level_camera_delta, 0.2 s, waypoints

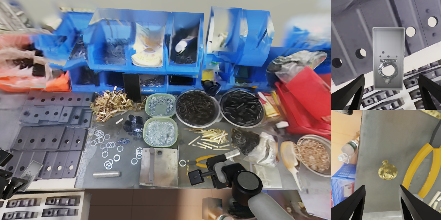R 174 710 108, 1 100 0, -23 0 97, 43. L -557 686 94, 13 94 31, 93 -1 -37, 71. Camera 757, -2 88 48, 100 2 0

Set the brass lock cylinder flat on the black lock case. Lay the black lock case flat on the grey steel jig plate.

R499499506500500500499 L492500506501498500501
